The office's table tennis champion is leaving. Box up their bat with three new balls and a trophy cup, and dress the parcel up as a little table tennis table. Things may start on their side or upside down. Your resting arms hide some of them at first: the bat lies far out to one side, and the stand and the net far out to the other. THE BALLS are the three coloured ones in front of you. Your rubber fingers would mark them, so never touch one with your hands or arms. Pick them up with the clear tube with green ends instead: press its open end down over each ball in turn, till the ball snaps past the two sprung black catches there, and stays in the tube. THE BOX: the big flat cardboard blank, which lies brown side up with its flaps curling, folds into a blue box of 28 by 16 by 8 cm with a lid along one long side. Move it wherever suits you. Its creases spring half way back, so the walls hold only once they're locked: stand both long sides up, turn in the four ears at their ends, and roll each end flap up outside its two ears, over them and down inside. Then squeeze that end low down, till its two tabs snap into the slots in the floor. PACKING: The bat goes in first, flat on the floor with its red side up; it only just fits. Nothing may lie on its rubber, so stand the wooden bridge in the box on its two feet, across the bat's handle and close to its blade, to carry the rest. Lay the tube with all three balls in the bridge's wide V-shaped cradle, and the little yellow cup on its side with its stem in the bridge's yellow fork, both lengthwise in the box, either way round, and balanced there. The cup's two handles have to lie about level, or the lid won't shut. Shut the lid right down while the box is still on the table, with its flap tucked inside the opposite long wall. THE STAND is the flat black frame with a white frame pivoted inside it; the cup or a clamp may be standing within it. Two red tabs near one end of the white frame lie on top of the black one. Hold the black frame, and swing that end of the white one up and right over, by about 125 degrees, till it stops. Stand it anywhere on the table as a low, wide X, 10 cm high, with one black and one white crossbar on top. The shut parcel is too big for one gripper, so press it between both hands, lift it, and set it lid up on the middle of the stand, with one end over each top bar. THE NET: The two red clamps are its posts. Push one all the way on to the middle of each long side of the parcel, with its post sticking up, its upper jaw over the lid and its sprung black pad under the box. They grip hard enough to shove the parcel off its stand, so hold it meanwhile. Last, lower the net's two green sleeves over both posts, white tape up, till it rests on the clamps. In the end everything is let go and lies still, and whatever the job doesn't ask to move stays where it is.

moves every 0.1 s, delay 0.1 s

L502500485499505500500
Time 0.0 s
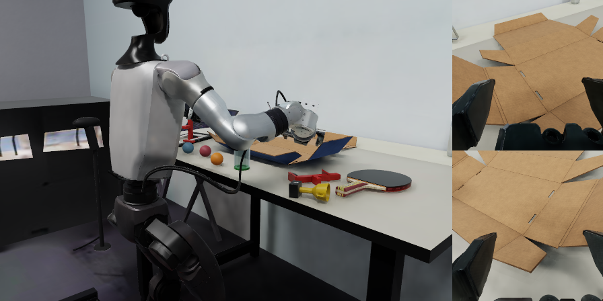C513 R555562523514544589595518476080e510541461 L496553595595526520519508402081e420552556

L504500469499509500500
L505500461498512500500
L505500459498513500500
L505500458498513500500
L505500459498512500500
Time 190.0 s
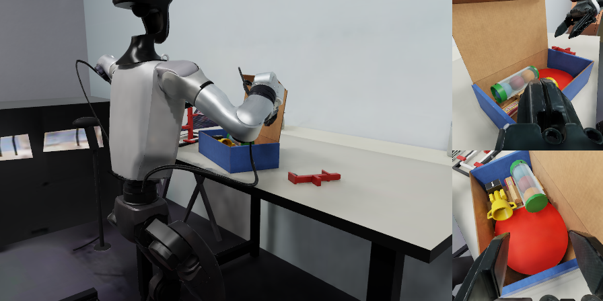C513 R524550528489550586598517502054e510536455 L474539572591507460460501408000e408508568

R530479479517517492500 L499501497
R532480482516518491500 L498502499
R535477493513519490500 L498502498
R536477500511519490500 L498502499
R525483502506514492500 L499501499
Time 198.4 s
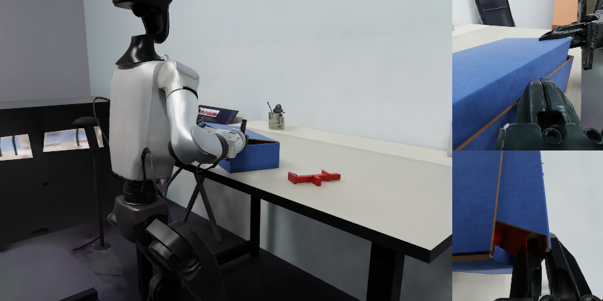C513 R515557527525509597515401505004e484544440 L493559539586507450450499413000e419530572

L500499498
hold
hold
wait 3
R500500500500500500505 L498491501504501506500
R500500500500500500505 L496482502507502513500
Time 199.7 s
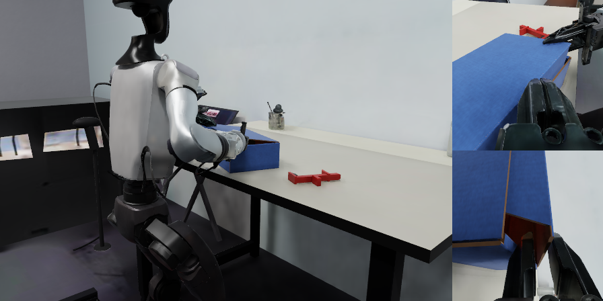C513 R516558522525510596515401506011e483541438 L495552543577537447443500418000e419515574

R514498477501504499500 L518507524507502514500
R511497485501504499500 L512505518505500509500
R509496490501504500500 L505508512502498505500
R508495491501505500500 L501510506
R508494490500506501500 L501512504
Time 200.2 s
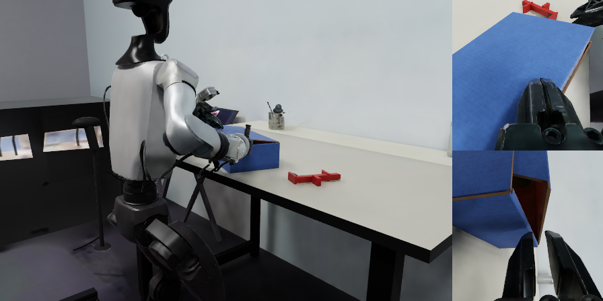C513 R519558515530511595515401507011e481537435 L498556547571547448442497419000e424515575

R508494491500506500500 L501512503
R507494494500504500500 L500510504
R507495495500503500494 L500508504
R506496495501503500494 L500508504
R506496494500504500500 L501509504
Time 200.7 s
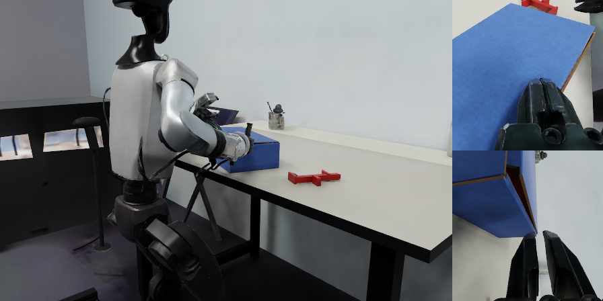C513 R520558513534513593516402508002e480535433 L497560547572546448442498419000e424518575

R506496494501504500500 L501508504
R506495495501503500496 L501507504
R506496496501503501500 L500507504
R505497497 L499507504
R504497498 L498507504
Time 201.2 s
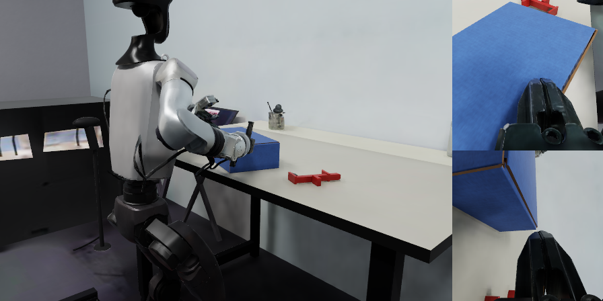C513 R521557511537513592517402507000e479534433 L498560546572545447442499419000e424519575

R503498498 L498507504
R503497499 L498507504
R503497499 L498507505501499503500
R502498499 L498507505501499503500
L498506504
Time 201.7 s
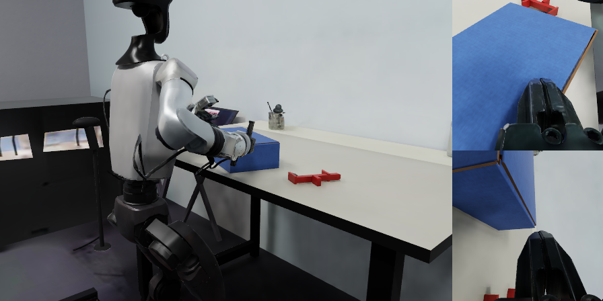C513 R521557511538513592517402507000e479534433 L498560546573544447441499419000e424519575

L499505502
L499504502
L498504502
L498504502
L499504502
L499504503
L499504502
L498504502
L498504502
L499504502
R512496509497500505500 L496494504
R523491518495501510500 L493484506
R528488522495501513500 L491477507
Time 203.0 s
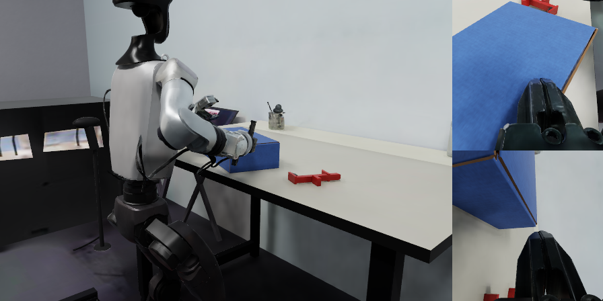C513 R527555515537518591523403510000e484534435 L496560549571549450443498418000e423517575

R528491521494502517500 L495481494500493500500
R530494521492502520500 L499485480500487498500
R521497513494502515500 L501489480500490498500
R520501511493502517500 L499494478500487499500
R521502513492501519500 L498498477501483501500
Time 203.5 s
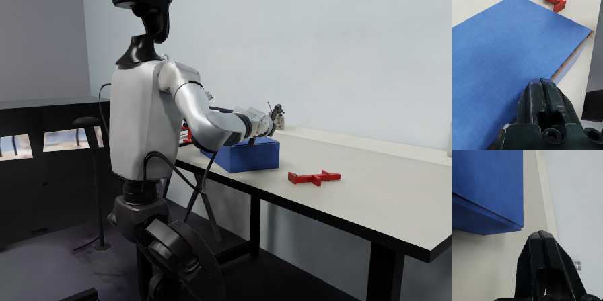C513 R536553523532534588545413518000e498536442 L494559544577553464459499409000e422517575

R526499517492501521500 L496500469500480502500
R524504514491501523500 L495501468500479502500
R521507512490501523500 L495510475500483502500
R519508510490501523500 L495517483500488501500
R516509509491501523500 L498527495501493500500
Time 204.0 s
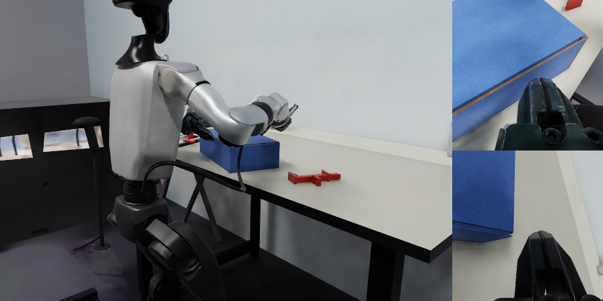C513 R544554529519552584568432527000e509535452 L491564533580558483481498402000e428525575

R514509508491501523500 L502531499500497498500
R511510508492500523500 L504520501500498497500
R510510507492500523500 L504506499499500496500
R507511507493500523500 L504496498498500496500
R506511507493500522500 L503494497497500497500
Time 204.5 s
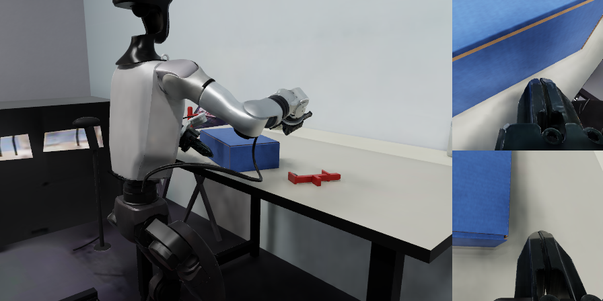C513 R548560533496565576587466534000e516532465 L491574533580558488484501401000e428533573

R504511508493500522500 L503494497498500497500
R503511508493500522500 L503493497497500497500
R500511509494500521500 L503493497497500497500
R497513510495499520500 L502494497498500498500
R495514514497499512500 L501496498
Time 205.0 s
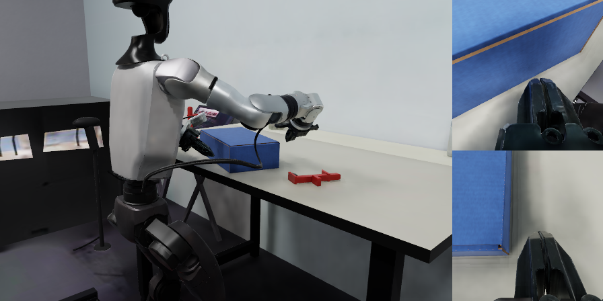C513 R547566536476567570593496536000e519531477 L491573533581557487484499401000e428533573

R495513515498499505500 L501498499
R496510514
R499503511
R500501510500499497500
R500500511501499497500
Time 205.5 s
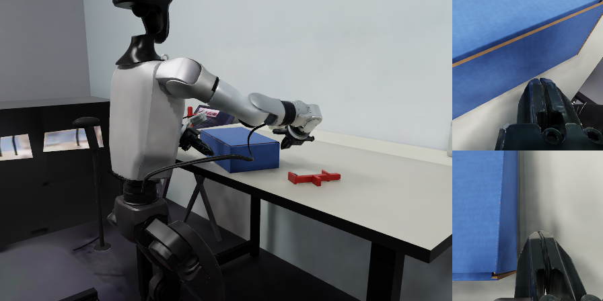C513 R544572540471566569594504535000e518531485 L491572532582556486484499401000e428533573

R499499513501498497500
R500499512501498497500
R500499511500498497500
R499499510500499497500
R499499510500499497500
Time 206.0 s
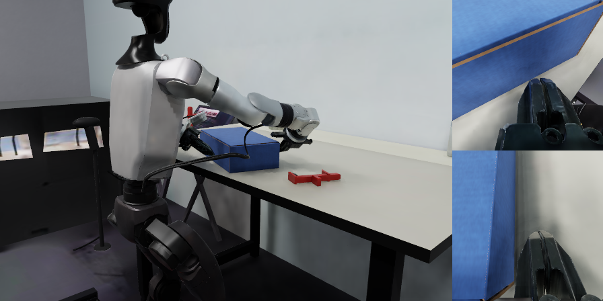C513 R543575543472566569594504535000e518531487 L491572532582556486484499401000e429533573

R499497509501498497500
R500496506500498497500
R502494505500498497500
R501492506501498497500
R502493505500498497500
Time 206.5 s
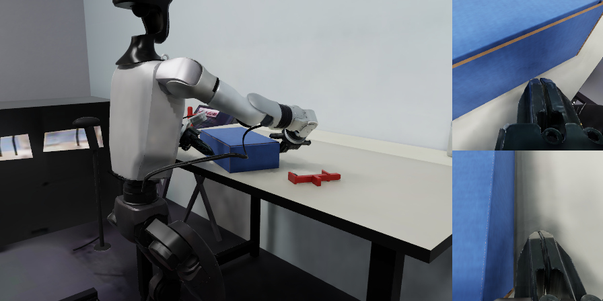C513 R543576544472566569594503534000e517531488 L491572532582556486484499401000e429533573

R501493505501498497500
R501495503
R500497502
hold
hold
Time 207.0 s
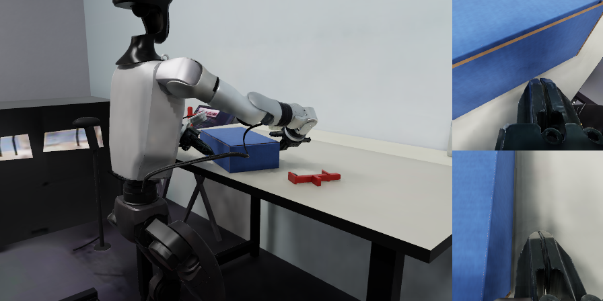C513 R543574545472566569593501536000e517531488 L491572532582556486484499401000e429533573

hold
R497500497 L505500503
R492500495 L510500505499500499500
R488500494 L514499506
R486497498 L515498506
R483495497503501501500 L506498509
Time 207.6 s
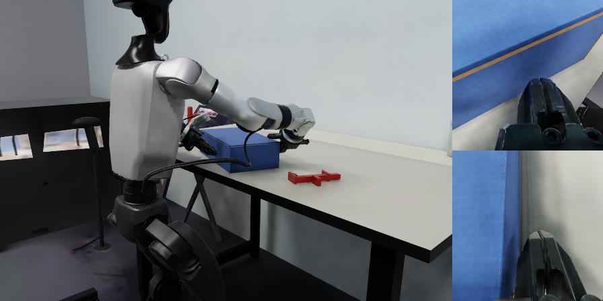C513 R541576542474568568593500536000e517535481 L495572534582556486484498401000e429532573

R479495495503502502500 L496499513
R471496493503502503500 L490497518501500498500
R467496493504501504500 L488496519502500497500
R465496493504500504500 L487495518501500497500
R465496493504500505500 L487494516500501496500
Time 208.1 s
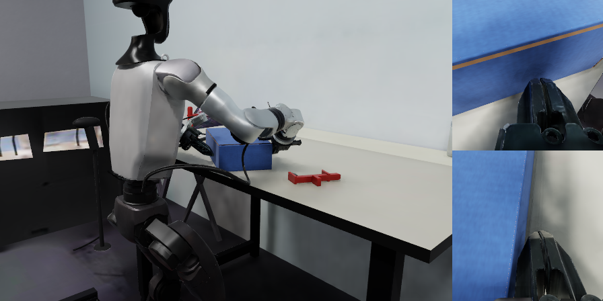C513 R534575537480568571596497529000e513540471 L489574540580559485482498402000e423527573

R464496495504500505500 L488493516500501496500
R465496496505500504500 L489493516500502496500
R464496497505500504500 L489493518500502496500
R463496497505500504500 L489493519499502496500
R464496498505501504500 L489493518499502496500
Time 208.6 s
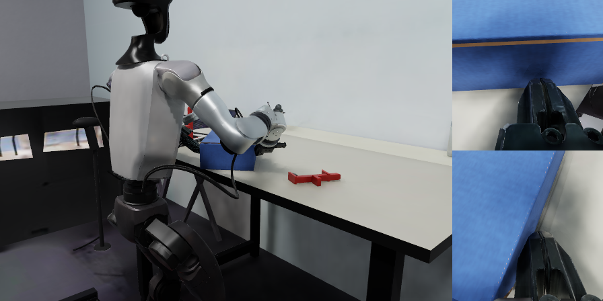C513 R523576534483565574597497525000e508544463 L482574548579559484481499402000e415519572

R464496498505501504500 L488494519499501496500
R463496500504500504500 L490494519500501496500
R463496501504500504500 L491494519500502497500
R463497502504500504500 L492495519500502497500
R461498502504500505500 L491495520499502497500
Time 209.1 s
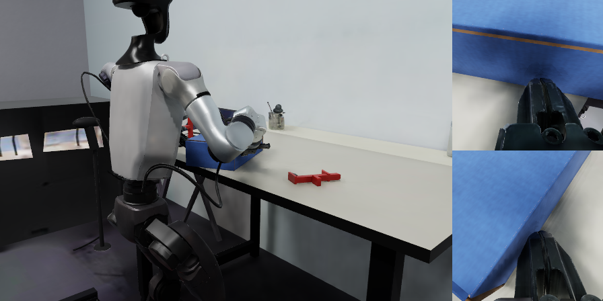C513 R511575534488562577598496518000e500549459 L476573558580558482479500402000e410513570

R460498503504500505500 L492495520498501497500
R459498503504500505500 L492495521499501498500
R460498505504499504500 L494495519
R461498507503499504500e485509502 L495496518499502498500
R461497508503499504500 L497495518499502497500
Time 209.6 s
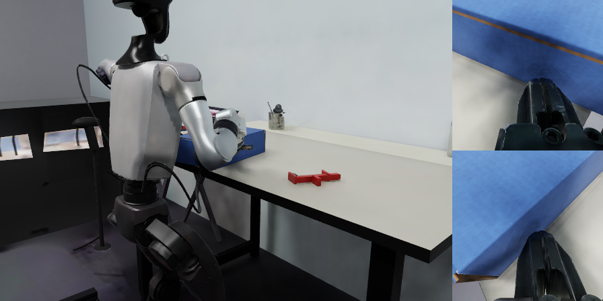C513 R500575535493560580599495513000e493553459 L471573567580558482478499402000e409511569

R458498508504499505500 L497495518499503497500
R459497507504498506500 L498495517499502497500
R462497507504498505500 L499494514499503497500
R473497504503498504500 L502494507499503497500
R480496502503497504500 L504494502499502497500
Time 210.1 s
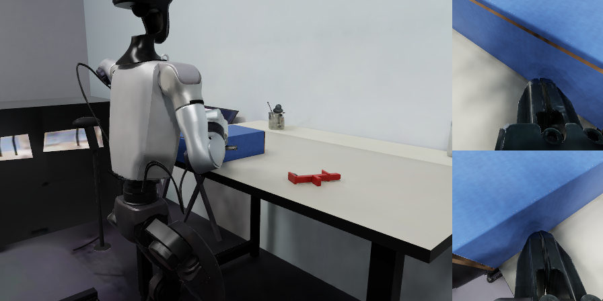C513 R491576538494558581599497510000e489555460 L469574574579558481478499403000e409511570

R490496496502497504500 L501494503499502497500
R495496490502497504500 L497494508499502497500
R498496488502497504500 L495485512500502497500
R503498488502499503500 L492478516
R500498493 L495468513
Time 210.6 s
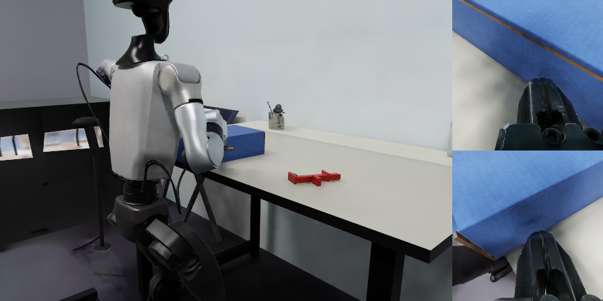C513 R491575534490557582599498513000e489554457 L468569576580555477474498404000e409510569

R497499496 L501461508
R496500499 L503470503
R495501498e502498497 L513484499
R496501498e502498497 L521494497
R495501498 L524496498
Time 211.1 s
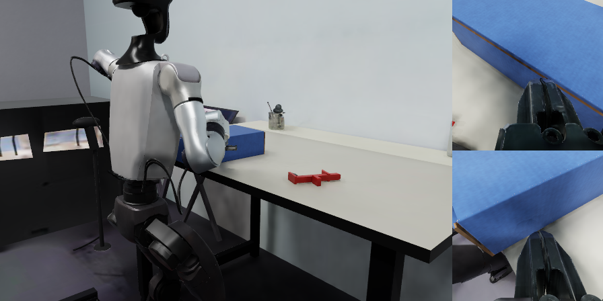C513 R491575534489556582599499514000e489553455 L473559575580555477473498404000e407504567

R495501499 L520499499
R497501499 L516500501
L513501502
L510500503
L506500504
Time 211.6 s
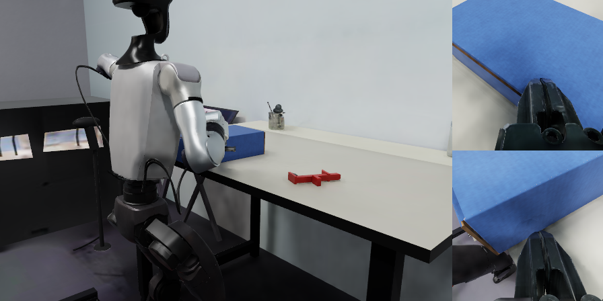C513 R490575534488556582599500514000e489553454 L479560574580555477474497404000e409506569

L503502505
L501504505
L500506505
L499507506
Re506497499 L498507505
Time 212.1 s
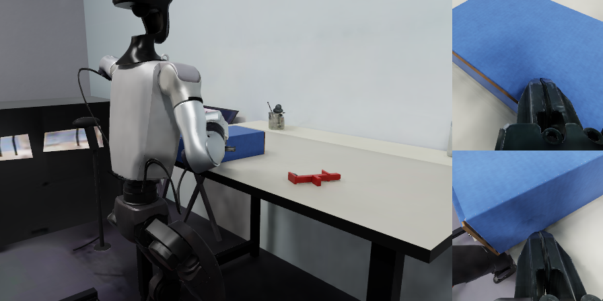C513 R490575534488556582599500514000e489552454 L481560573581553476473498404000e410508570

Re506497499 L497506505
L495506505500498502500
L495506505500498503500
L495506505500498503500
L495506505500498503500
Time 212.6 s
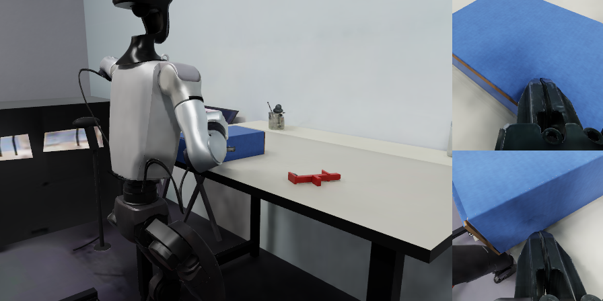C513 R489575533488556582599501514000e490552454 L481560573582552476473499404000e411508570

L496506505500498503500
L496505505500498502500
L496505504500498502500
L496505504501498502500
L496505504501498503500
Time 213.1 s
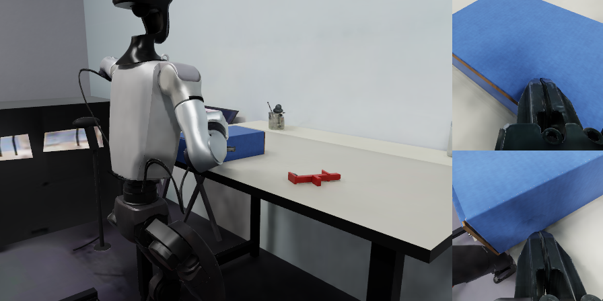C513 R490575534488556582599501514000e490552454 L481560573582552476472499404000e410508570

L497505504500498503500
L496505504500498503500
L496505504500498503500
L496505503501498503500
L496505504501498503500
L497505504500498503500
L494490508502499506500
L492476513503500509500
L487478521505503513500
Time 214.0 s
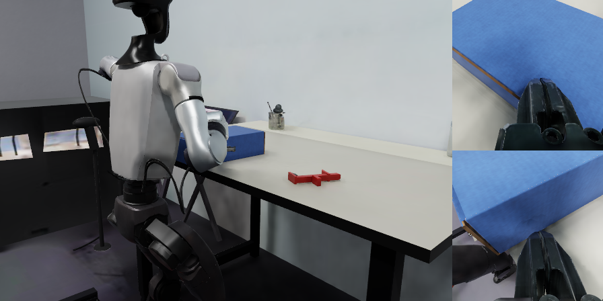C513 R490575534488556582599500514000e490552454 L478560577577561480476499403000e410507570

L490483523506507512500
L485494532509508516500
L484498535510508517500
L482499536511508518500
L479500536511508518500
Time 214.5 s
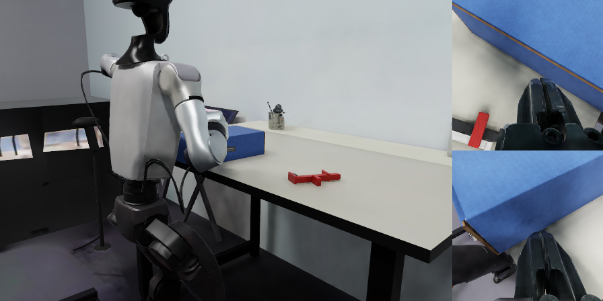C513 R490575534488556582599500514000e490552454 L471558588557580478464500407000e412505570

L476501534511508518514
L474503531511508518508
L470505528511508518509
L468507526511509518500
L469507523510509517510
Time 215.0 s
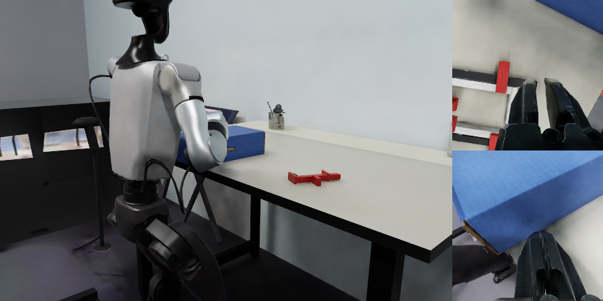C513 R490575534488556582599500514000e490552454 L458562601528595486454500411011e416508573

L475505519509508514508
L479504516507507512505
L489500510505505506500
L493499509504505505507
L493498508504505504507
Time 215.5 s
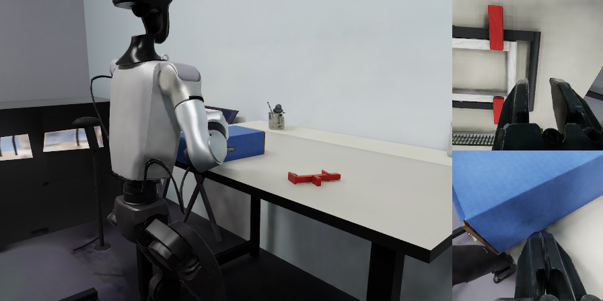C513 R490575534488556582599500514000e490552454 L449565606510599493448499415021e417509573

L492499509504504504500
L494499507504504503500
L495499506503504503500
L496499506502504503500
L496499506502503503500
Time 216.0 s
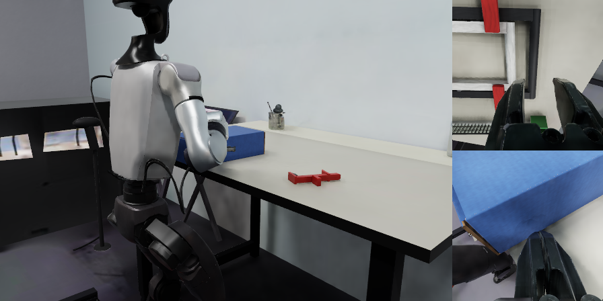C513 R490575534488556582599500514000e490552454 L445567609502600497445498416025e418509574

L496499506502503503500
L498498504502503501500
L501497502502503500500
L502497501
L502497501
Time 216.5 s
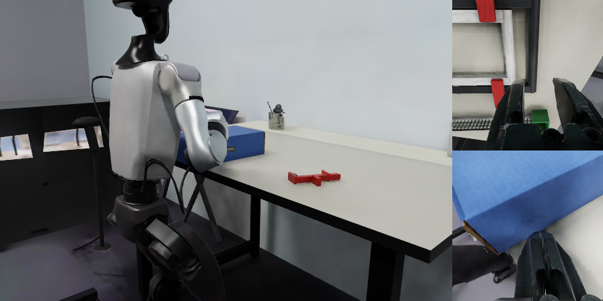C513 R490575534488556582599500514000e490552454 L444567610498600498443497418025e419510574

L502496502
L501496502
L502496501
L502497501
L502498501
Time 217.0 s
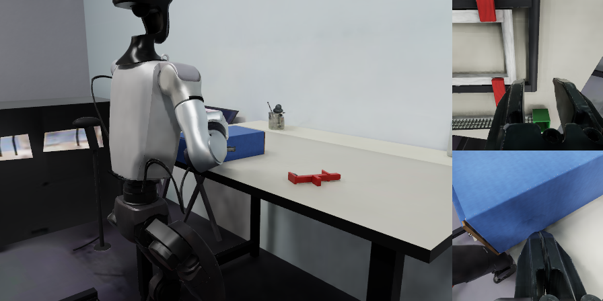C513 R490575534488556582599500514000e490552454 L444567610499600499443498418025e418510574

L502499500
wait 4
L500509500
L501519500
L500518500
L499518499499499501500
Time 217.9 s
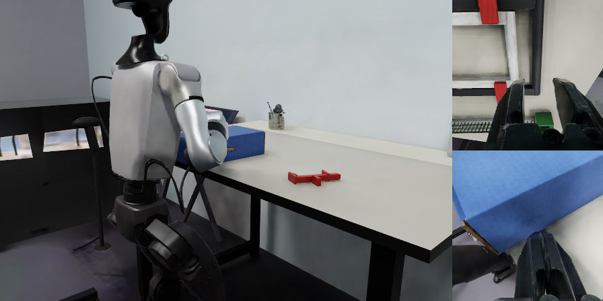C513 R490575534488556582599500514000e490552454 L444570611499600500442499418025e419511574

L499517499
L499519498
L498514499
L498512499
L498512498
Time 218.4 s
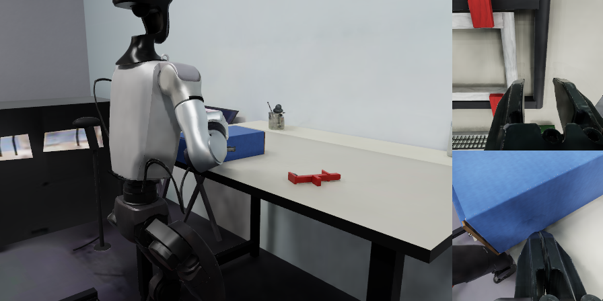C513 R490575534488556582599500514000e490552454 L445575611499600500443499418025e421513575

L498512498
L498512498
L499512498
L498510498
L498507498499499501475
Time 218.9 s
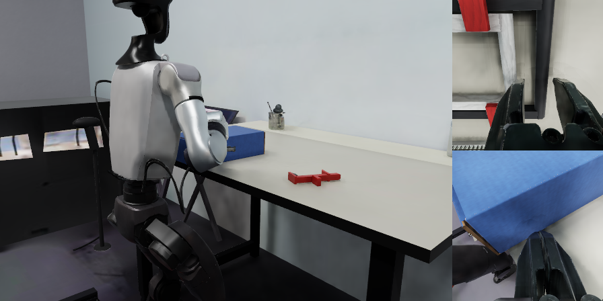C513 R490575534488556582599500514000e490552454 L445579611499600500443499418019e422515575

L497505498499499501475
L498504498499499501487
L498504498499499501490
L498504497499499501489
L498504497499500500489
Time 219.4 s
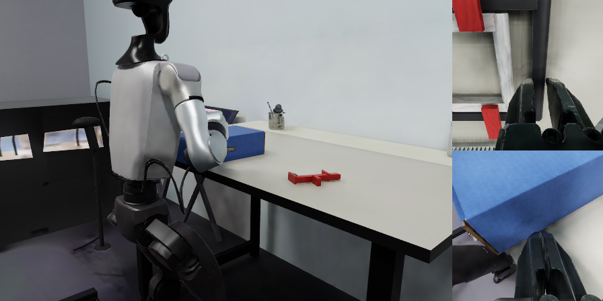C513 R490575534488556582599500514000e490552454 L445579611499600500443499418012e422515575

L498504497
L498504497
L498504498
L498504498
L498504498
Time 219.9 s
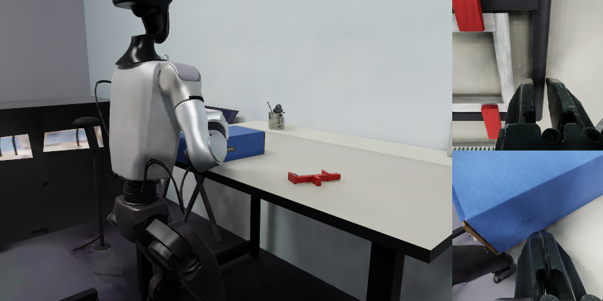C513 R490575534488556582599500514000e490552454 L445579611500600500444500417012e422515575

L498504498
L498504498
L498504498
L498504498
L498504498
L498504498
L498504498
L498504498
L498504498499500502514
L498504498499500502509
L498503498499500502506
hold
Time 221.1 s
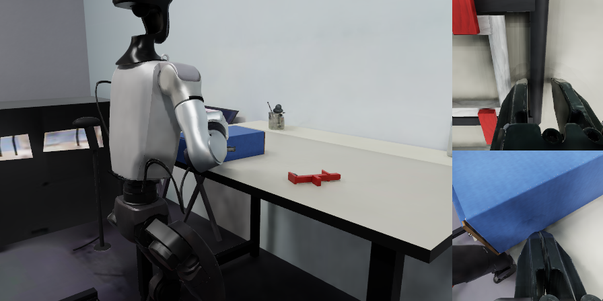C513 R490575534488556582599500514000e490552454 L445580611499600499443499418020e422516575

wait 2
L500500501
L501501503
L501501503
L501500502
L501500502501500500480
L501500502501500500480
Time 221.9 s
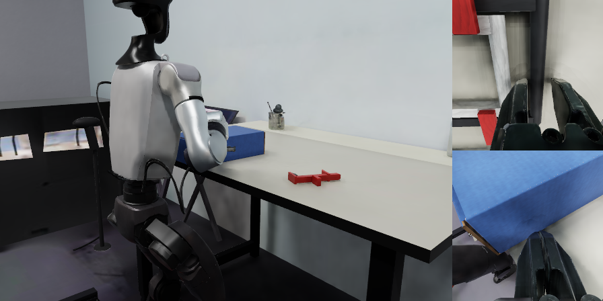C513 R490575534488556582599500514000e490552454 L445580611498600497444497417012e423516575

L501500502501500499489
L501500502501500499489
L501500502501500499489
L501500502
hold
hold
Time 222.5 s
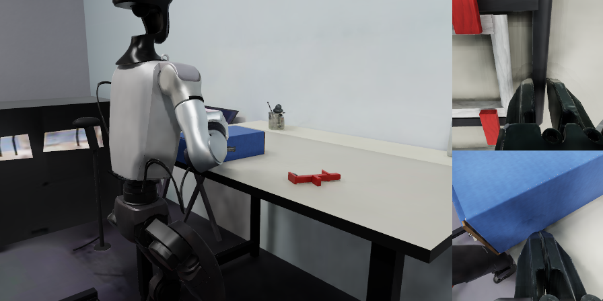C513 R490575534488556582599500514000e491551453 L445580611499600497444497418012e423516575

hold
R507496498500499496514 L502490504
R513492495500498492508 L504479506
R524485491502496486513 L506466508504500498490
R530481489503495483507 L506458511507500496490
R525483493503496486506 L505467508506500496490
R526481494503496485512 L506467506506500495490
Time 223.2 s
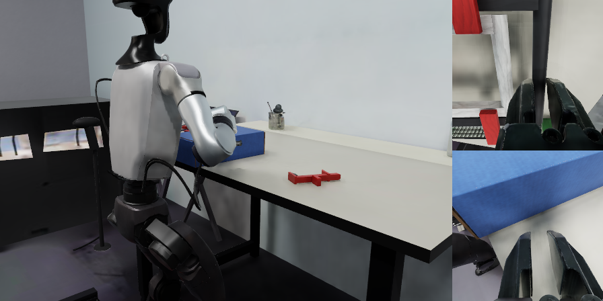C513 R499570529493557582596482520018e496545449 L446569614501600503444503417012e420511574

R529480492503496483512 L506462506508500494490
R526483493503497485507 L505466507507500494490
R524482494504497485512e507479487 L506466503507501494490
R525482492503496483511e506477487 L505462501508501494490
R522485492502497485507 L504464502508500494490
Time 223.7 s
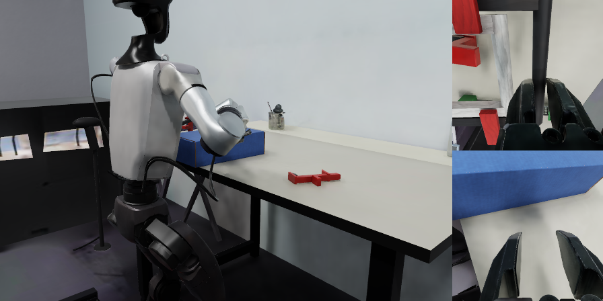C513 R509564526499556583589463526037e499538444 L447557615507599513445515418012e416506572

R519484494504496484500 L506464500508501494490
R521483493503496481500 L507461499509501493490
R518486494502497484500 L506467500508501494490
R514486496502497485500 L516480489502502496490
R512488495502497485500 L527489479498504498490
